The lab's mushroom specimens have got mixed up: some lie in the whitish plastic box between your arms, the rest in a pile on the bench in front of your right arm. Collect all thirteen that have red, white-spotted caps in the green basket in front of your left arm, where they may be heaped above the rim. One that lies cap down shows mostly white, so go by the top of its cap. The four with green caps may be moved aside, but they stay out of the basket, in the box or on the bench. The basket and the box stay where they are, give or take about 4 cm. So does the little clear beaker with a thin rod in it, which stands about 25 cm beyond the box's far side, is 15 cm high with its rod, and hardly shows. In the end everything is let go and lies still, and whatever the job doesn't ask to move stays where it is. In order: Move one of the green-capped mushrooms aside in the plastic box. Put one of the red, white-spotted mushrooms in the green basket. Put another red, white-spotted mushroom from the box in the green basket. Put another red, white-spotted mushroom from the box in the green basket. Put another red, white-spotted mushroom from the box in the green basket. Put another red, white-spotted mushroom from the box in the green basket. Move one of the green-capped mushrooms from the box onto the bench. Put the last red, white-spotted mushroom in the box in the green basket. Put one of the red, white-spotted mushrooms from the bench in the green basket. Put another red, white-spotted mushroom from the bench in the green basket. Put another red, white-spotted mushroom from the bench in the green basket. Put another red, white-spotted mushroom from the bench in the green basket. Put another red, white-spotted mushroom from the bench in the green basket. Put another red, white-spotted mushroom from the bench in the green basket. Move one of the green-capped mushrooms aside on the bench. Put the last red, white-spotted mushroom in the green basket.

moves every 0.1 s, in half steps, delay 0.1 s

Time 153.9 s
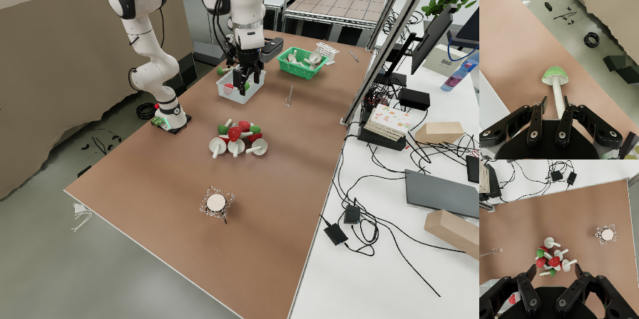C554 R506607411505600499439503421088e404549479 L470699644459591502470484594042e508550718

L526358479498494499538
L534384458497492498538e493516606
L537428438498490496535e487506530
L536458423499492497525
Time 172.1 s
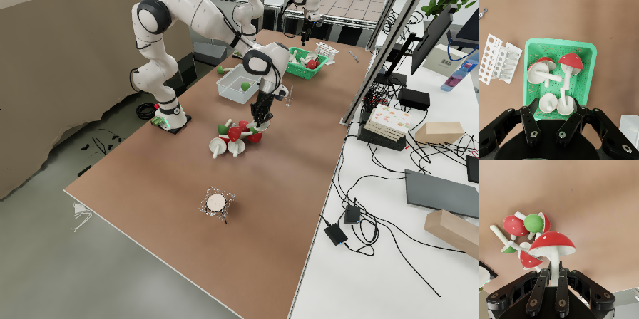C554 R515667427475594477563498422018e424558473 L620664644507599508446511416081e530551710

L482496498494508505500
L482498498494508505500
L483498496494506505500
L487498498495506504500
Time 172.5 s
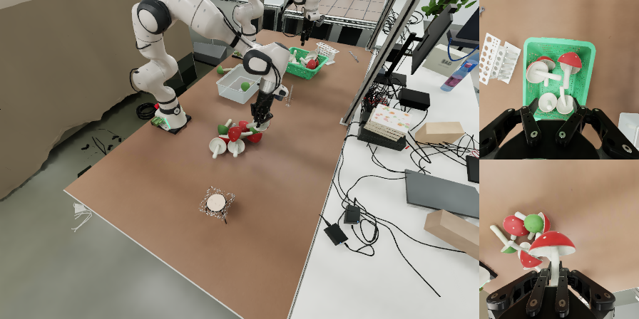C554 R515667427475594477563498422018e424558473 L619664644506600506445509417081e529551711

L491498499
L497498501
hold
hold
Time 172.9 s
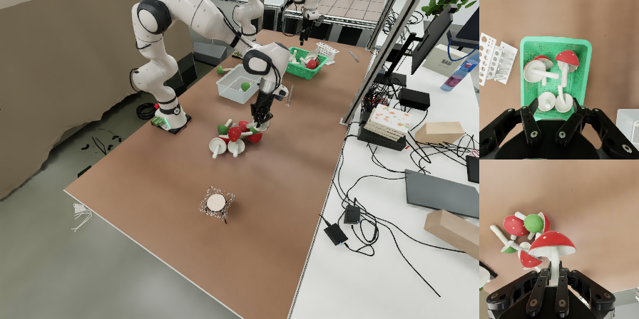C554 R515667427475594477563498422018e424558473 L617663644505600505443507418081e529551712

hold
hold
hold
R499498516502504501490 L487496491499498502484
R500494532504508501490 L472490484497498501484
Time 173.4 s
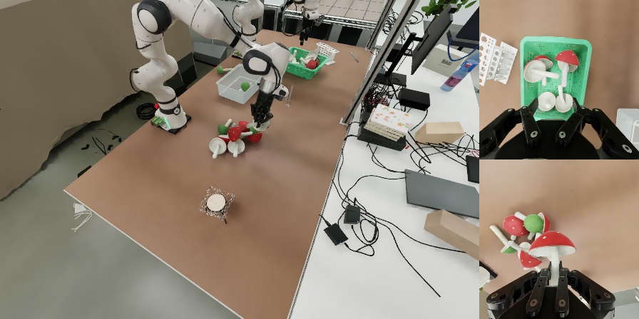C554 R515667427475594477563498422018e425558473 L617663644505600505443507418077e528551713

R498488559509516501490 L450480471494498501488
R495482579512522503490 L428472461492498502500
R490476593514526505490 L415464454492494502500
R489472599514528505490 L408460454492492502500
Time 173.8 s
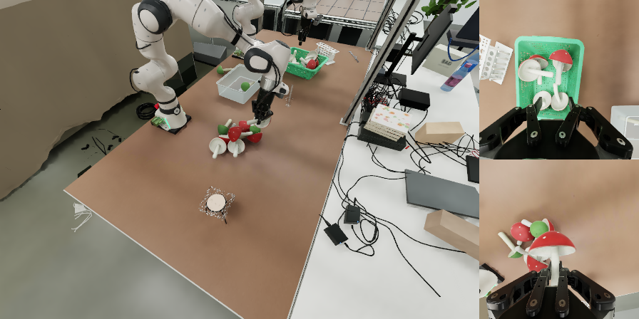C554 R516667436474595484557501418018e425558473 L611661639504600501442503419065e526550715

R488476574509522504490 L430470472494492501500
R485474575508522506490 L429472473496492502500
R483472578510524507490 L425472471495492504500
R482474563508520506490 L438478477496492502500
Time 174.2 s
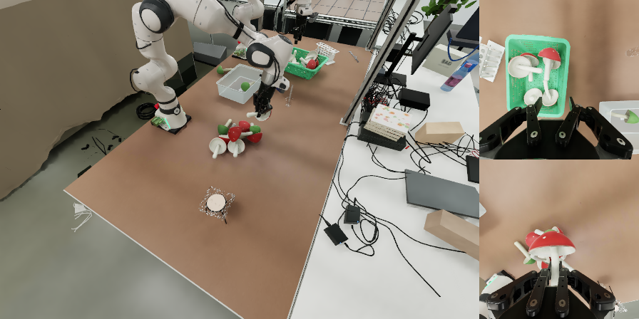C554 R517665447472596492548506412018e425557475 L601656633504600496442499418065e522550720

R483472571510520507490 L431474473496492502500
R482470580511522505490 L426470469495490504500
R483474564508518506490 L440476478498490503500
R483472571508520506490 L433474474496492502500
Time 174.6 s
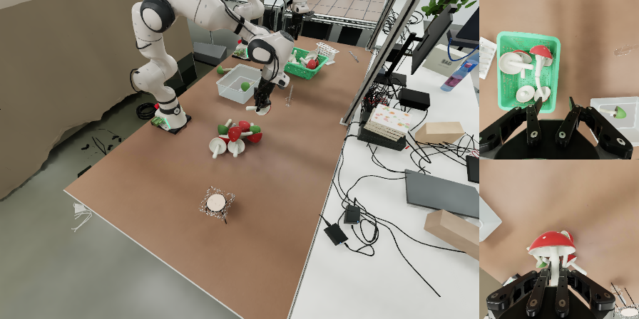C554 R517663457471596499540511409018e425557476 L592653628503600492443495418065e519549723

R482472580511524505490 L426472469496492502500
R483470592513526506490 L415468464495490504500
R481468599513528506490 L409466460493490503500
R482468601513528506490 L407464459493490503500
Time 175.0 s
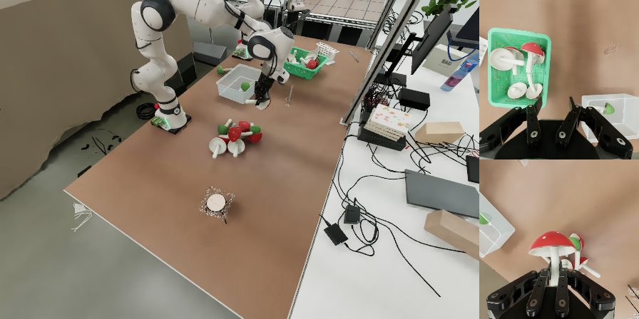C554 R517661469471595508529517406018e424557478 L583649622502599488444491417065e517550726

R481468603513528506490 L409466460493490503500
R479470602514528507490 L409466460493490503500
R476470600514528507490 L410468461493490503500
R474472599513528506490 L412468459493490503500
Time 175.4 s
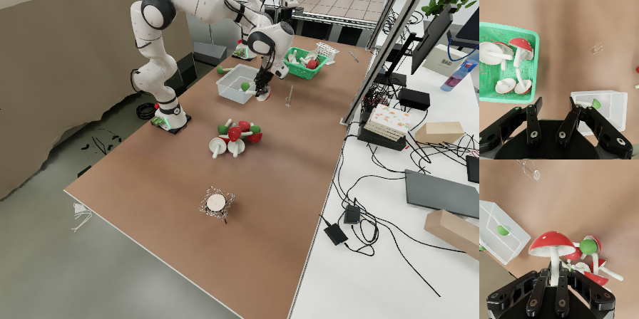C554 R518658483472594519516525404018e423556480 L570644615501599484446487417065e514550730

R474474599513528506490 L412470459493490503500
R471476599512528508490 L413470458493490503500
R471478599513530506490 L412470455491490503500
R474480599511530505490 L413470453491490503500
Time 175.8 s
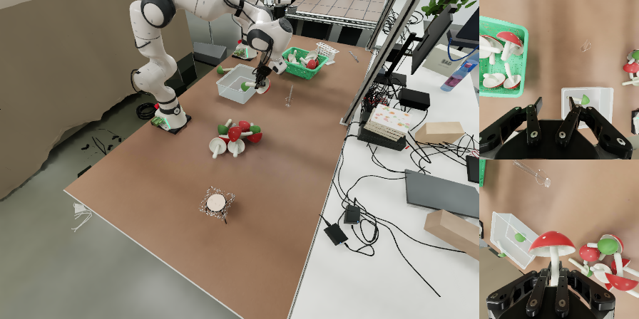C554 R517655498473591530503532405018e422555482 L557640609499598480447482417065e512550732

R475480597511530505490 L416470450489490502500
R478482596511530502490 L417470448490490500500
R479484595511530502490 L418470447490490500500
R479484595511530502490 L416470445489490502500
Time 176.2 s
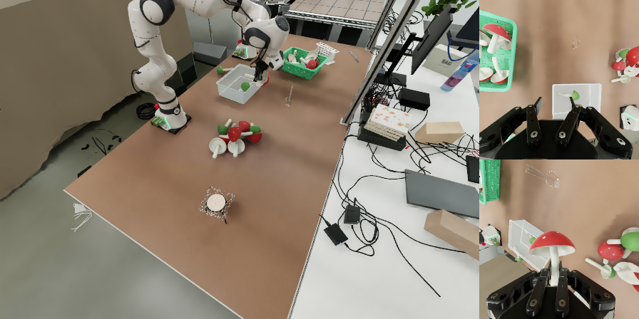C554 R517652513476588540490539409018e420554484 L544636603498597475448478417065e510551733

R479486595511530502490 L417468441489490502500
R479486595511530502490 L417468441489490502500
R480488593509530504490 L418468439489490502500
R479488592509530504490 L416468438491490503500
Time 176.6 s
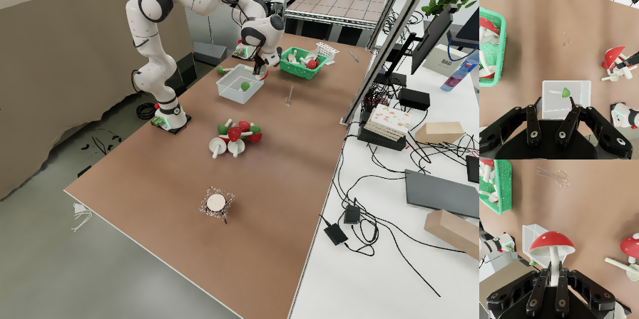C554 R517650527481585549477545414018e417552487 L532632597498595470450473418065e509551734

R480488593511530502490 L415470437491490503500
R480488593512530503490 L414470434489490505500
R480488590511532502490 L414472432489490505500
R480488590509532504490 L414476432489490505500
